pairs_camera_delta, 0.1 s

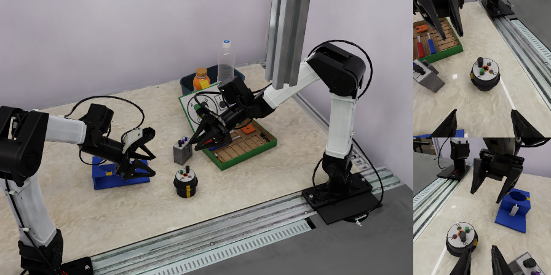R -31 20 1194, -80 58 -15, -54 -60 59, 25. L -154 75 1158, 84 36 40, 9 64 -77, 60. Camera 909, -1 -77 -64

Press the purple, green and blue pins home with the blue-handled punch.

R: position x=+16 y=-9 z=+18 rotation rx=+6.0 ry=+7.2 rz=-7.8 grip=+1 | L: position x=+0 y=+0 z=+0
